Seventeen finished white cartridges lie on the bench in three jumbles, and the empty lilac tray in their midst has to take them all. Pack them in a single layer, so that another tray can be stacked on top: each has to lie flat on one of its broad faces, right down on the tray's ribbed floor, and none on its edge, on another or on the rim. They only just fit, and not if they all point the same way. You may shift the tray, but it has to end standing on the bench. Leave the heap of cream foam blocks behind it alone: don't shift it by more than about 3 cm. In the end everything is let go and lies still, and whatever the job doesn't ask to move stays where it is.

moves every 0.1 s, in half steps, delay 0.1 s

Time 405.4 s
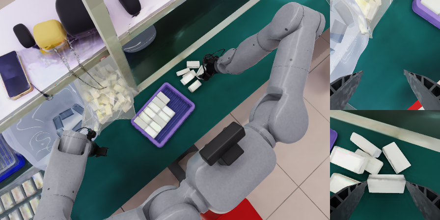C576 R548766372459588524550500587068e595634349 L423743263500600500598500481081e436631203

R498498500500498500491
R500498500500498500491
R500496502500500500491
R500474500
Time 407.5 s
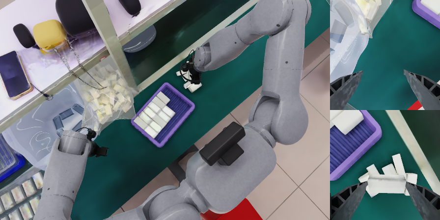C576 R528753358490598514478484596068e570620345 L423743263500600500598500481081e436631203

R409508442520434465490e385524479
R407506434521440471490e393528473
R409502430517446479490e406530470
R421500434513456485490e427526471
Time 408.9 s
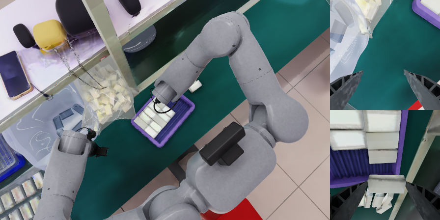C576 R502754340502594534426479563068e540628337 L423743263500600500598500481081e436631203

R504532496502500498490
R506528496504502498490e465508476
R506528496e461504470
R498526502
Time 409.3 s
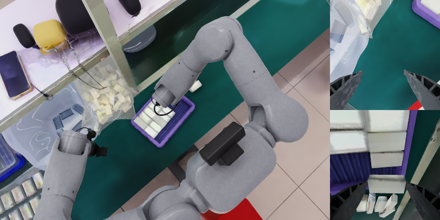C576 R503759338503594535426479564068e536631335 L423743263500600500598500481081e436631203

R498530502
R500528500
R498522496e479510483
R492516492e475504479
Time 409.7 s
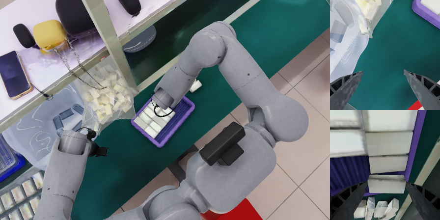C576 R503765338504594535426479564068e533634333 L423743263500600500598500481081e436631203

R494508496
R496504498
R500502500500500500514
R500500500500500500510
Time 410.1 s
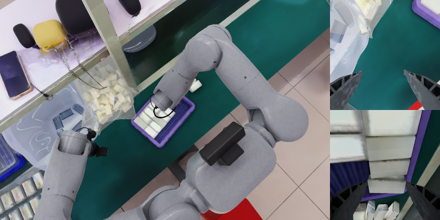C576 R502765338503593535426479564071e530635331 L423743263500600500598500481081e436631203

R500500500500500500505
hold
hold
hold
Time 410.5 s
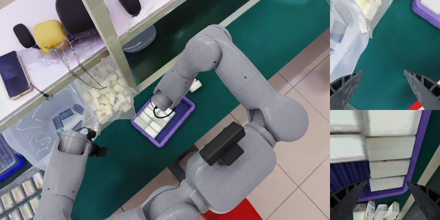C576 R502765338503593535426479564077e530634331 L423743263500600500598500481081e436631203

R504500510
R511500522
R503500524
R491500518
R488498511
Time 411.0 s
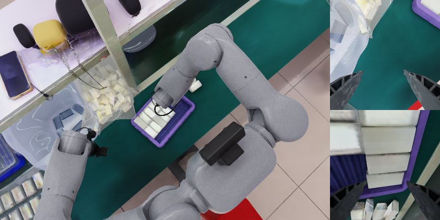C576 R503765341504594535426479564077e531634331 L423743263500600500598500481081e436631203

R496500504
R504480498500500500506
R508462494500500500506
R520426509e524424493
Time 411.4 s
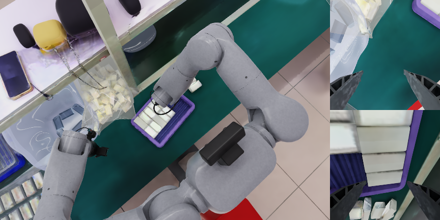C576 R503762341504594535426479564082e532630331 L423743263500600500598500481081e436631203

R531400527e542398490
R519430527
R505474514
hold
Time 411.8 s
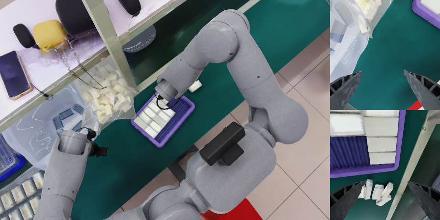C576 R507750344504593535426479564082e537619330 L423743263500600500598500481081e436631203

hold
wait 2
R504502510496506500500e508502508
R514512539488526505500e529512529
R528524581480548511500e557526555
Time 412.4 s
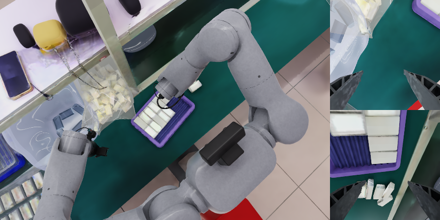C576 R508751346505595531431481569082e541620334 L423743263500600500598500481081e436631203

R557534613473566513500e583540570
R590542634471574515500e604550573
R619544639475574515500e613554565
R634540622479568513500e609552551
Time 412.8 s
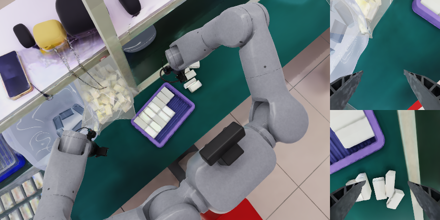C576 R523758370504600509472493596082e556627345 L423743263500600500598500481081e436631203

R627532594484554511500e592544534
R589522558490532506500e561530517
R541510524496514502500e526514507
R508504508
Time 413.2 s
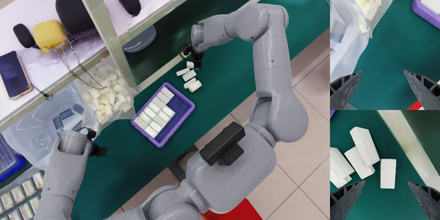C576 R541762383500600500497500600082e570634350 L423743263500600500598500481081e436631203

hold
hold
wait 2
R500508500500500500470
R500516500500500500470
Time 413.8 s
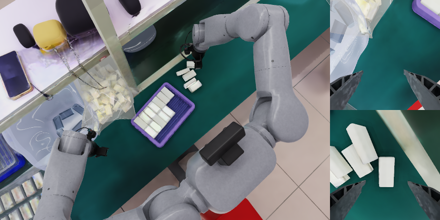C576 R541764383500600500498500600063e570635350 L423743263500600500598500481081e436631203

R500512498500498500482
R498504498
R498512500
R498524500
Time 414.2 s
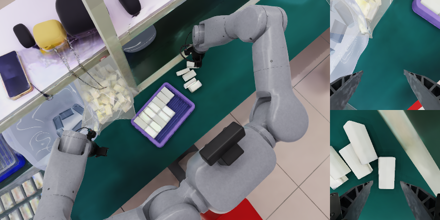C576 R541765383500600500497500600053e570636351 L423743263500600500598500481081e436631203

R500528498
R500520498
R500512498
R498504500500500500472
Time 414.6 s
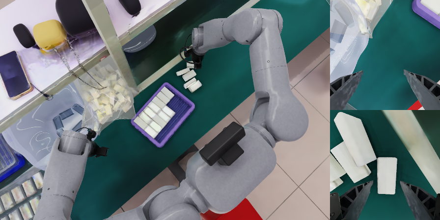C576 R542769383500600500497500600053e569639351 L423743263500600500598500481081e436631203

R496502500500500500472
R496500500500500500484
R498500498500500500491
R500500498500500500491
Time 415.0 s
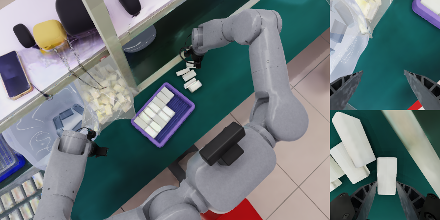C576 R541769383500600500497500600034e569638351 L423743263500600500598500481081e436631203

R500500498500500500491
R500476498
R500450498
R489426486
R479414469
R481444479
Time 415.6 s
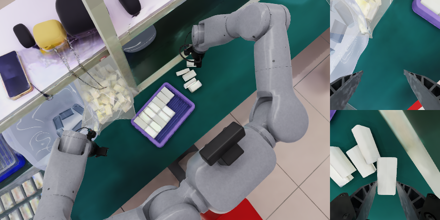C576 R539757379501600500497500600034e571631350 L423743263500600500598500481081e436631203

R492478496
hold
R504500500
R504500502
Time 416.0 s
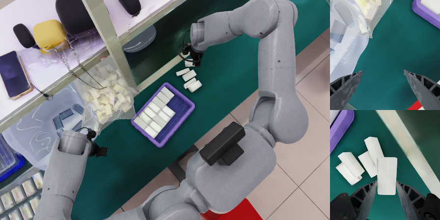C576 R538754379500600500497500600034e572627349 L423743263500600500598500481081e436631203

R504500502
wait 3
R496502494498502502490e500500500
R483504477494506506490e498500500
R466506454490510510490e496500498
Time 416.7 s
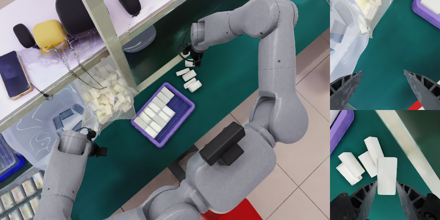C576 R537755377498600498500502600034e572627349 L423743263500600500598500481081e436631203

R453508432487514513490e492498498
R440506415483520517490e488498499
R435502403481524517490e488496497
R439500395479526513490e486496497
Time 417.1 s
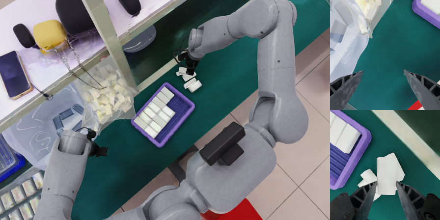C576 R526756361486598488515514598034e571626348 L423743263500600500598500481081e436631203

R441496393477530511490e484496497
R449494394476532509490e484496497
R461494396478532505490e486496497
R471494401480532499490e486496497
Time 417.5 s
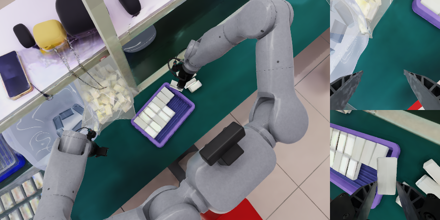C576 R516755340475594477538531587034e568625348 L423743263500600500598500481081e436631203

R480492411480528497490e486496497
R488492422482524495490e488498497
R497494436486520493490e490498496
R498496450490514494490e492498498
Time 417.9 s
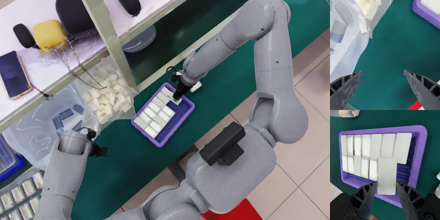C576 R514754324474592470556540573034e566625347 L423743263500600500598500481081e436631203

R499498470494508496490e494498498
R497498488e496500498
R498500496
hold
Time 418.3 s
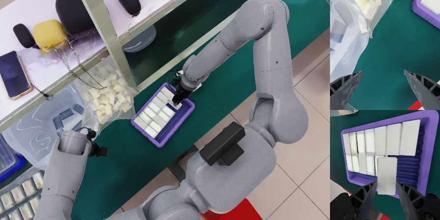C576 R513753321474591469559541569034e565625347 L423743263500600500598500481081e436631203

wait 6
R502512500
R504524502
R504530504
R504528504
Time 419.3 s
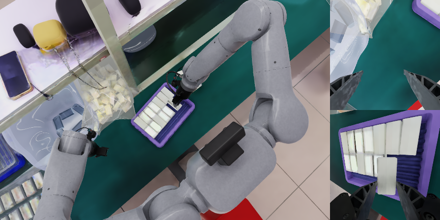C576 R514758321474591469559541569034e564628348 L423743263500600500598500481081e436631203

R502528502
R500530502
R500530500
R500526500
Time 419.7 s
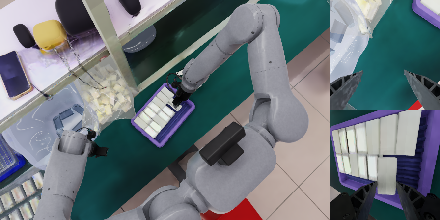C576 R514763321474591469560541569034e562632348 L423743263500600500598500481081e436631203

R496520504
R490516510
R492508508
R496502502
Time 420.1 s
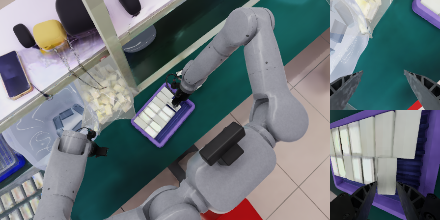C576 R513766322474591469560541569034e561635349 L423743263500600500598500481081e436631203

R498500500500500502514
R500500502500500502509
R500500502500500500505
hold
